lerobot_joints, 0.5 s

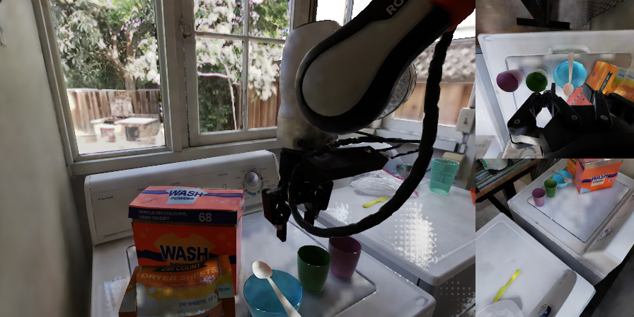R joints 14 -14 13 -152 2 140 21, 374 180 195, 2 -1 -100, -6 100 -1, 55. Camera 34 437 465, 88 -36 -30, -38 -93 1
{"j1.pos": 13.5, "j2.pos": -13.6, "j3.pos": 12.9, "j4.pos": -152.2, "j5.pos": 1.7, "j6.pos": 140.1, "j7.pos": 20.8, "grip.pos": 65}

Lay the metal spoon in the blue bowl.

{"j1.pos": 12.9, "j2.pos": -14.9, "j3.pos": 13.1, "j4.pos": -152.9, "j5.pos": 3.4, "j6.pos": 138.9, "j7.pos": 18.8, "grip.pos": 65}
